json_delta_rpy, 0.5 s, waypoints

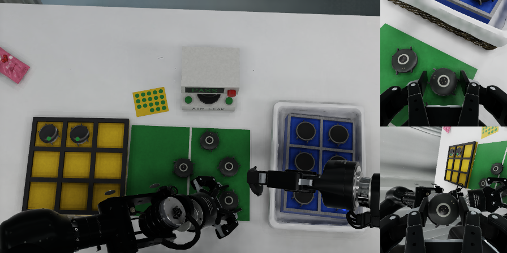R 306 -107 310, 11 88 -46, 17 -48 -86, 46. L 306 -83 19, 33 -56 -76, -86 -50 0, 57. Camera 155 0 1101, 28 2 -96, 7 -100 0

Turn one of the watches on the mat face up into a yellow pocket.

{"right": {"position": {"x": -4.2, "y": 9.8, "z": -1.3}, "rotation": {"roll": 3.8, "pitch": 2.4, "yaw": -1.0}, "grip": 0.32}, "left": {"position": {"x": -19.6, "y": 61.1, "z": 129.7}, "rotation": {"roll": -27.4, "pitch": -7.0, "yaw": -3.4}, "grip": 0.73}}
